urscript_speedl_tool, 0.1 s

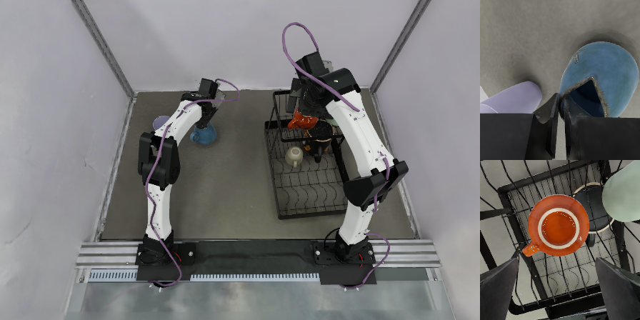R 196 673 537, 12 82 56, 98 0 -21, 84. L -196 864 653, -16 84 51, 78 42 -45, 4. Camera 962, -3 88 48, 100 3 0

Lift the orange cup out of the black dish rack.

speedl(in_tool([0.006, -0.009, 0.077, 0.04, -0.02, 0.00]), a=5) # right
rq_move(0) # right
speedl(in_tool([-0.003, 0.012, 0.023, 0.02, 0.03, 0.02]), a=5) # left
rq_move(255) # left
